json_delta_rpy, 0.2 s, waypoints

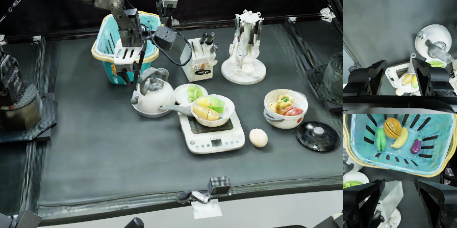R 188 50 204, 15 19 -97, 99 0 16, 49. L -76 149 187, -6 -15 -99, 96 -28 -1, 48. Camera -1005 192 887, 74 -11 -66, -14 -99 0

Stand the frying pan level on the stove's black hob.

{"done": true}
